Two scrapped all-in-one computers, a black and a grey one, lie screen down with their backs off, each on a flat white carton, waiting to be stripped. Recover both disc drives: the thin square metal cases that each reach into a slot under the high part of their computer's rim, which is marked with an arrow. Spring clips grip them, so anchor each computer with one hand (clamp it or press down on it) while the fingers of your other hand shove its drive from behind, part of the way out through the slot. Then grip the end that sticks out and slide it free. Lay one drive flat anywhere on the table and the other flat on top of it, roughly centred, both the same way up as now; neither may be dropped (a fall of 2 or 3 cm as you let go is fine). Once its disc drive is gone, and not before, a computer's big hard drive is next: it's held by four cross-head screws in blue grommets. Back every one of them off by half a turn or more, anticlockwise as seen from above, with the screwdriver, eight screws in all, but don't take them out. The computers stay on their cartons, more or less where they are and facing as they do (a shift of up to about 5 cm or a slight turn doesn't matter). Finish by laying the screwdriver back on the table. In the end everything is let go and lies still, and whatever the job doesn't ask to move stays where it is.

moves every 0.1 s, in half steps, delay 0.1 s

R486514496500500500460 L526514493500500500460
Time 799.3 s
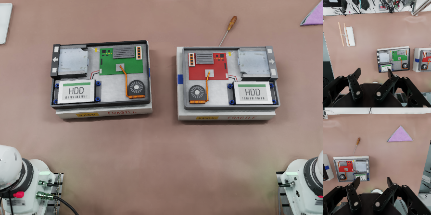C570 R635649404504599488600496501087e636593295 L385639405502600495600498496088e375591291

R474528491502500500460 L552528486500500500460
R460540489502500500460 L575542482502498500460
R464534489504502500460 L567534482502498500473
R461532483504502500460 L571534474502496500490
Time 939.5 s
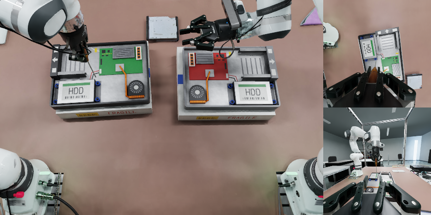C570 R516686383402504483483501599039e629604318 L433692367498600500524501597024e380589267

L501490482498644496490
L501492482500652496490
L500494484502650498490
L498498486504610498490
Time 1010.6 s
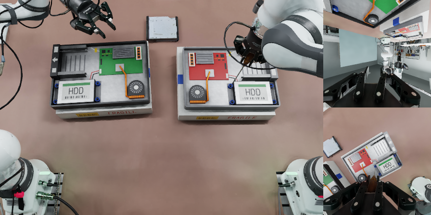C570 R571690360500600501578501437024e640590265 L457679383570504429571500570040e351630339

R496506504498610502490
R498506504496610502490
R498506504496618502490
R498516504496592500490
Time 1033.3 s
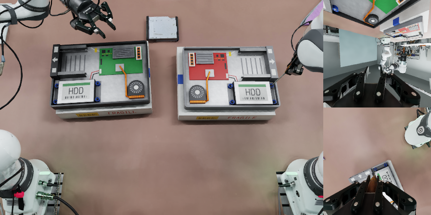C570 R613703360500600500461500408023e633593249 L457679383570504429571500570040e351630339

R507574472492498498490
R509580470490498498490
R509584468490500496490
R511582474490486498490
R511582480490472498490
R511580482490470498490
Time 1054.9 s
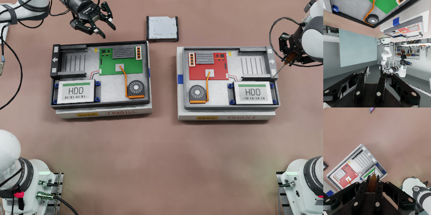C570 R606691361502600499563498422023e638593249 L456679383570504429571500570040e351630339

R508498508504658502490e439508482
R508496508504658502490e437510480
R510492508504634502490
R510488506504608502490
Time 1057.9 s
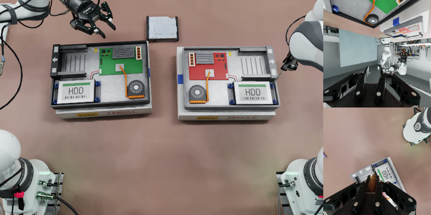C570 R608700362501600500459501409023e626593249 L456679383570504429571500570040e351630339

R500514500
R498516500
R498512500
R498508502
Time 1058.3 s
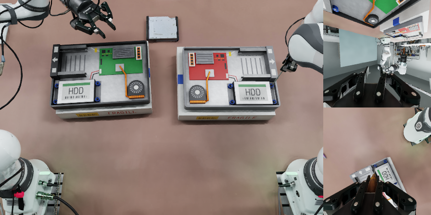C570 R608701362501600500459501409023e626593249 L456679383570504429571500570040e351630339

R498504502
R498504502
R498504502
R498504502
R498502502
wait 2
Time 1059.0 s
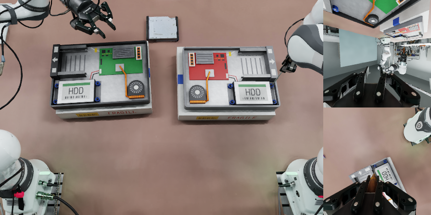C570 R608702362501600500459500409023e626593250 L456679383570504429571500570040e351630339

hold
hold
R498498502
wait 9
R500500500
R500504502
R500514498
R502524496498500500490
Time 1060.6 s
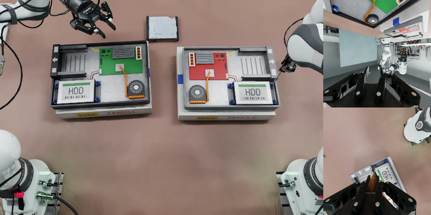C570 R607702362501600500459500409023e626593251 L456679383570504429571500570040e351630339

R502538492496500500490
R504550486
R505564478494500498490
R507576472490500498490
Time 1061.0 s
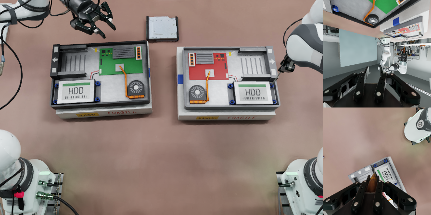C570 R607704363500600500459500409023e626593252 L456679383570504429571500570040e351630339

R509578470490500498490
R521576469490490498490
R529574469490484498490
R537572469488480498490
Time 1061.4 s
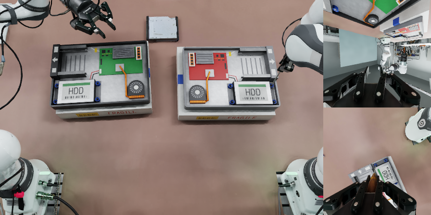C570 R606704363500600500463500407023e626592252 L456679383570504429571500570040e351630339

R543572471488480498490
R545570471490482498490
R541570469490440498490
R537570467490396498490
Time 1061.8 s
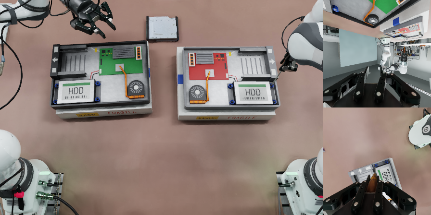C570 R608704363498600500476499403023e628592253 L456679383570504429571500570040e351630339

R533570465492364498490
R533568467492350496490
R533568471494344496490
R533568475496342496490
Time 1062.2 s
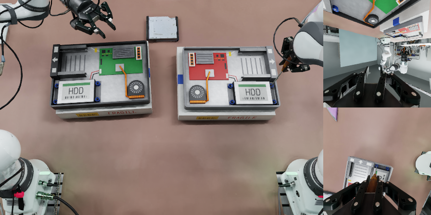C570 R609703362497600498546500411024e632592253 L456679383570504429571500570040e351630339

R531566479496340496490
R527564481498338498490
R523564481498338498490
R517564479496338498490
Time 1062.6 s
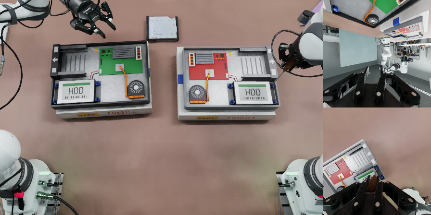C570 R612703362497600498596502474024e637591254 L456679383570504429571500570040e351630339

R513566476496336498490
R513566474496336498490
R515566472494336496490
R517568471494336496490
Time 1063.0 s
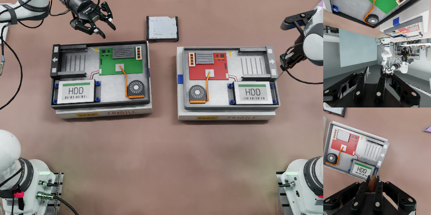C570 R612703363496600499584504554023e643591256 L456679383570504429571500570040e351630339

R517568471494336496490
R521566471494336494490
R523566469494336494490
R523564469494336492490
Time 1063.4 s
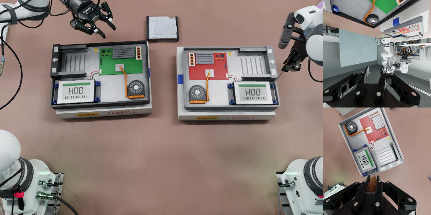C570 R611703363495600499516502599023e648591258 L456679383570504429571500570040e351630339

R525562471496338492490
R527560473496338494490
R527560473496386492490
R527558475496434492490
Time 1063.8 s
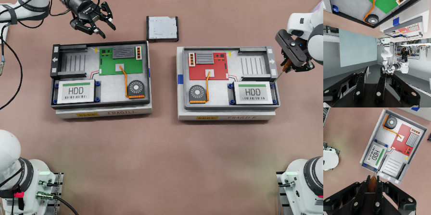C570 R611703363496600497442500582023e652592260 L456679383570504429571500570040e351630339

R523554473496468490490
R521552471496484490490
R500500500500500500490
R500500500500500500490
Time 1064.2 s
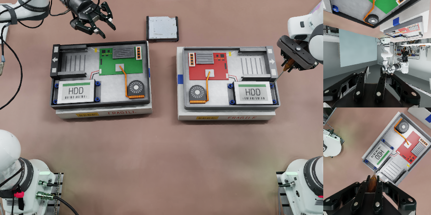C570 R612703364497600497434500575023e653592261 L456679383570504429571500570040e351630339

hold
hold
hold
Re498500500
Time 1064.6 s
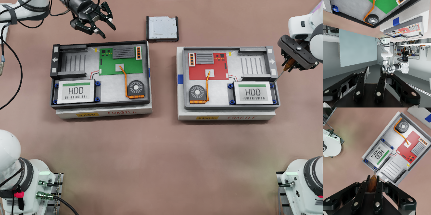C570 R613703364496600497435500576023e653592261 L456679383570504429571500570040e351630339

Re498500498
hold
hold
hold
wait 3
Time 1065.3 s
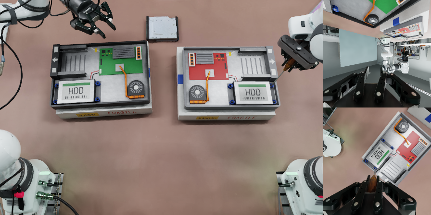C570 R612703364497600497434500575023e653592261 L456679383570504429571500570040e351630339

hold
hold
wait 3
R502454500502502498490
R502408500504502496490
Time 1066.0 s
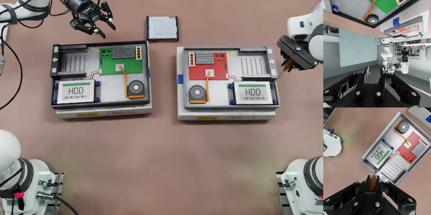C570 R612703364497600497434500575023e653592260 L456679383570504429571500570040e351630339

R511382522504508504490
R521370541504514512490
R536402561501522524490
R540440571497526534490
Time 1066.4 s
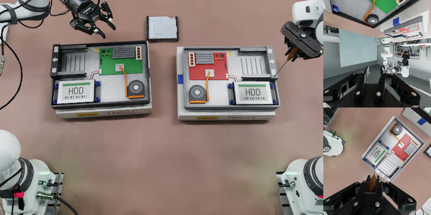C570 R612687370495600500437496578023e653592260 L456679383570504429571500570040e351630339

R538472563495522530490
R538494571493520530490
R533502583493522532490
R526506579495518528490
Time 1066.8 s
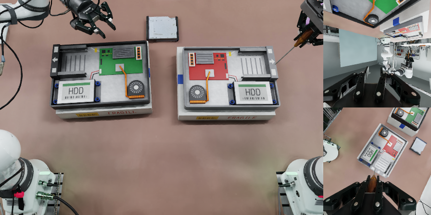C570 R616684378478597500449488585023e653592264 L456679383570504429571500570040e351630339

R529512589497520528490
R527516593497520530490
R523514583497518526490
R529520587497518526490
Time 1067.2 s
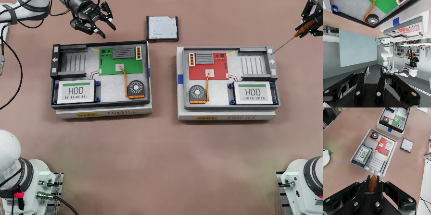C570 R620686390463593501460483590023e650591273 L456679383570504429571500570040e351630339

R529526591497520528490
R527526581499518526490
R533532583497518526490
R533534585497520528490
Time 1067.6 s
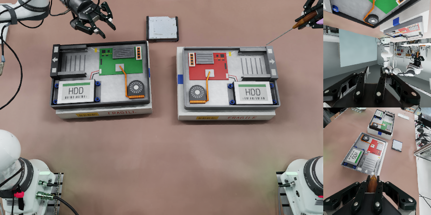C570 R623690401450586505473479594023e644591285 L456679383570504429571500570040e351630339

R528530577497518526490
R537534583497518526490
R539536585497518526490
R540530577497516524490
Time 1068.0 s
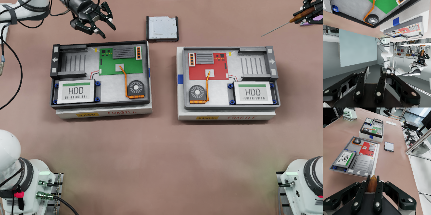C570 R624695412438578510487478597023e636595299 L456679383570504429571500570040e351630339

R545534581497518526490
R543532585497520528490
R538526579499518526490
R539530581499518528490
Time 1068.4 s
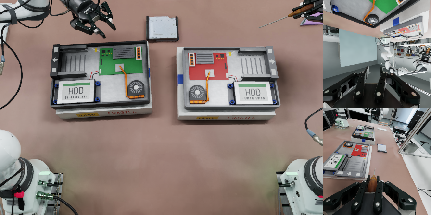C570 R628701422429569515501479598023e632602314 L456679383570504429571500570040e351630339

R539530585499520530490
R534524577501518528490
R538532577501518528490
R536536577501518530490
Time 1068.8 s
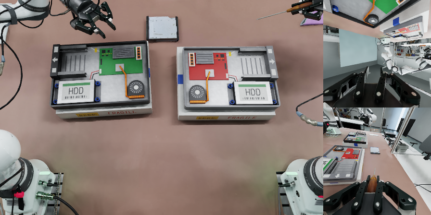C570 R631708433422558522514482597023e633611326 L456679383570504429571500570040e351630339

R532532567501516528490
R534542563499518528490
R532550563499520530490
R530546557499518528490
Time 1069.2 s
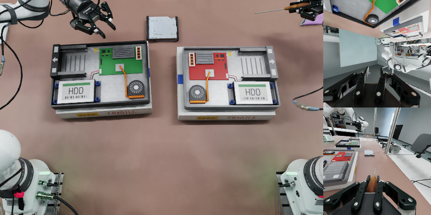C570 R634717442417547530526486595023e637621336 L456679383570504429571500570040e351630339

R530554551499518528490
R527558547499520530490
R525552541499518526490
R525556537499518526490
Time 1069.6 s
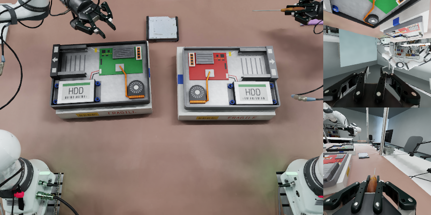C570 R636728448415536538537492592023e642631342 L456679383570504429571500570040e351630339

R525560537499518526490
R525550535501516524490
R525552531501512522490
R523546527503510518490
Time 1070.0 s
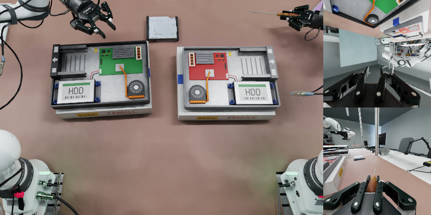C570 R637740451414527544546498589023e646641347 L456679383570504429571500570040e351630339

R523534525502508514490
R521528519502506510490
R518520515504502506490
R516514513
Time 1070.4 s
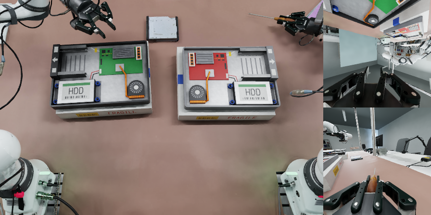C570 R637748452415523547549502587023e649648349 L456679383570504429571500570040e351630339

R516502513
R516500513
R518498511
R518500509
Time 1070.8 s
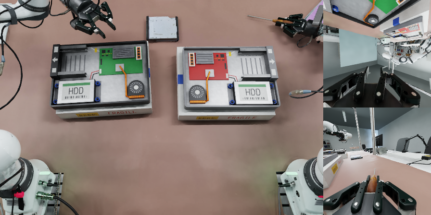C570 R637752453414522547548502588023e649652350 L456679383570504429571500570040e351630339

R518502509
R518504509506502502490
R518502509506502500490
R518500507
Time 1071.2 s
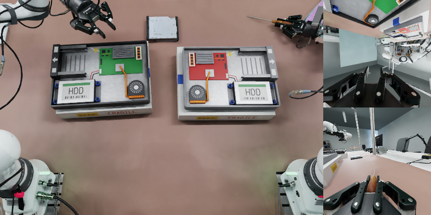C570 R637753453414522547548502588023e650653350 L456679383570504429571500570040e351630339

R518496507
R518494507
R518492507
R518492507
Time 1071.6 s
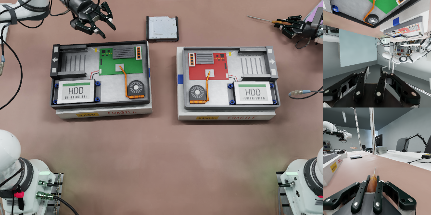C570 R637754453414521547548502588023e650654350 L456679383570504429571500570040e351630339

R518492507
R512494506
R506494502
hold
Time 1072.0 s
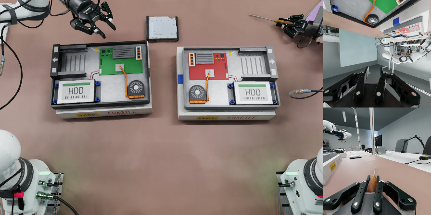C570 R640753454415521548549500587023e651654350 L456679383570504429571500570040e351630339

hold
hold
hold
R500500498500500500529
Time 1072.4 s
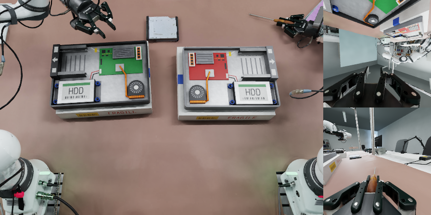C570 R640753454415521548549500587023e651654350 L456679383570504429571500570040e351630339

R500502498498500500529
R498502498498500500529
R498502498498500500520
R498504498498500500509
